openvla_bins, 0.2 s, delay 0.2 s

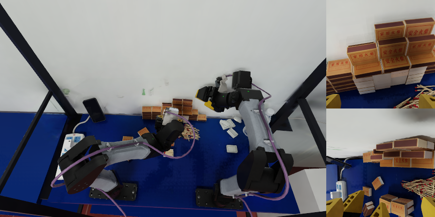R 172 -39 794, -64 -3 77, 68 44 59, 67. L 32 50 842, 17 -49 86, 98 21 -7, 66. Camera 881, 3 -56 -83

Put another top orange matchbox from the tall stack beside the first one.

128 128 128 128 128 128 180 137 120 138 145 130 129 185
